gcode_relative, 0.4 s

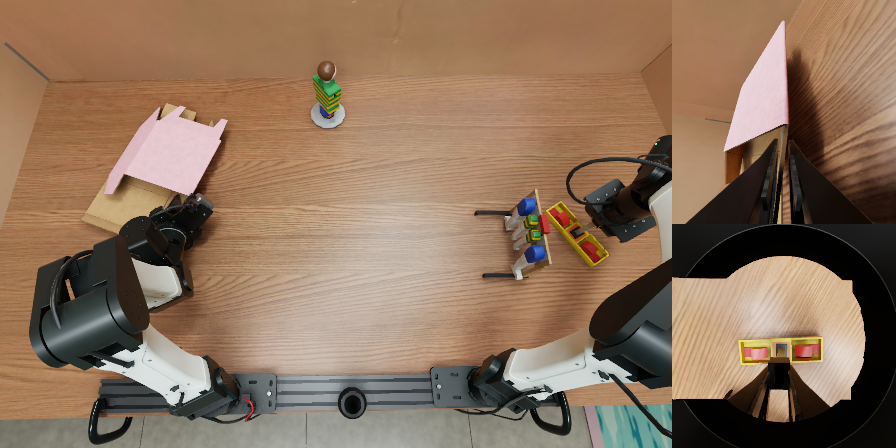R 302 -505 96, 13 -26 -96, -89 -45 0, 20. L 396 373 38, 92 11 -38, -25 -59 -77, 13. Camera 55 32 784, 35 -1 -94, -3 -100 0

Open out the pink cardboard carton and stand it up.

T1 G91 G1 X0.0 Y0.0 Z0.0 A0.0 B0.0 C0.0 S7.3
T2 G91 G1 X4.8 Y0.1 Z-2.5
